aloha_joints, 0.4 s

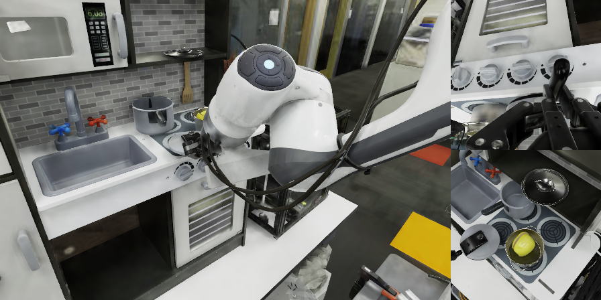R joints -16 -19 40 -142 -35 154 69, 531 187 45, 63 -20 -75, 28 96 -2, 14. Camera 87 522 377, 65 -58 -49, -65 -76 4
[-0.281, -0.326, 0.696, -2.470, -0.618, 2.693, 1.206, 0.16]

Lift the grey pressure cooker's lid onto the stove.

[-0.365, -0.236, 0.764, -2.405, -0.728, 2.704, 1.296, 0.00]
